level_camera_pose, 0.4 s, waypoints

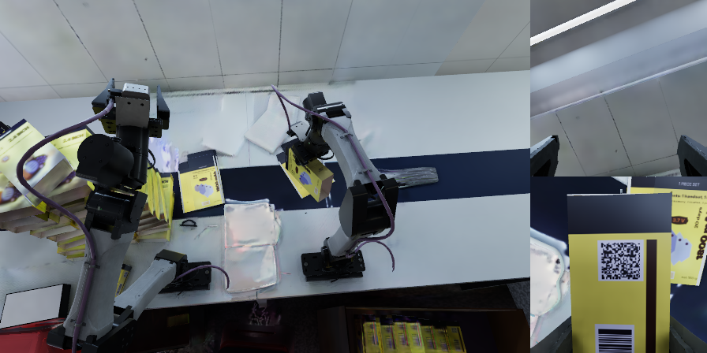R 120 759 455, -16 98 9, 84 9 53, 44. L -260 406 407, -6 -21 98, 93 34 13, 77. Camera 968, -1 89 46, 100 1 0
R530690364484598509584509553044 L435602352494479598593534513077

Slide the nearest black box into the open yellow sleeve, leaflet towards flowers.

R532690365493599509593504537033 L421599339474479594594519530079
